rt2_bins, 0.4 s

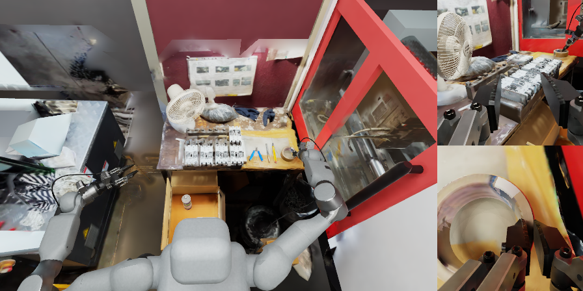R 689 -571 49, 56 -10 -82, -17 -99 0, 11. L 458 353 282, 60 -80 -7, -80 -60 0, 37. Camera -83 -27 1283, 56 -3 -83, -2 -100 3

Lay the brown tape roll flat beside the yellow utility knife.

0 128 128 116 128 128 128 255 128 128 128 128 128 128 158
